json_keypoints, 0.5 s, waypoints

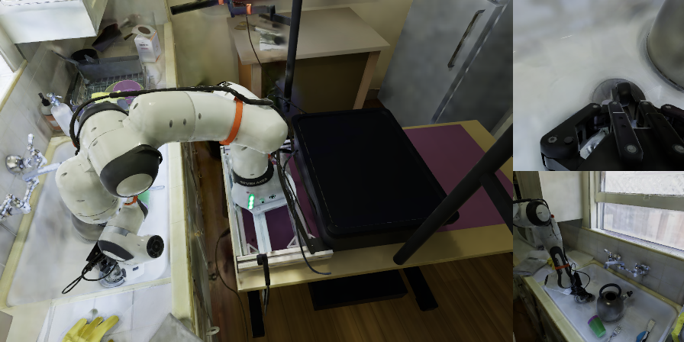R 564 51 26, 73 -31 -61, -39 -92 0, 17. Camera 81 607 1058, -11 -64 -76, -99 17 0
{"arm": {"points": [476.4, 87.3, 99.8, 570.9, 67.7, 26.1, 556.6, 33.6, 26.2]}}

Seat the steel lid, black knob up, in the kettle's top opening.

{"arm": {"points": [469.2, 85.5, 147.5, 554.8, 50.5, 70.4, 544.6, 32.9, 69.7]}}
